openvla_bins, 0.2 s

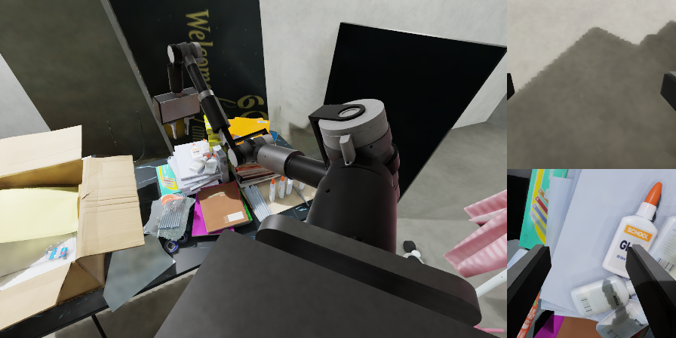R -276 -136 916, -14 69 71, 75 -39 53, 40. L -698 909 530, -68 28 68, 41 -62 67, 82. Base. Head -66 41. Camera 742, 0 -75 -66

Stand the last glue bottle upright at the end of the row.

121 136 140 136 158 123 120 128 128 128 128 128 128 255 128 128 128 128 128
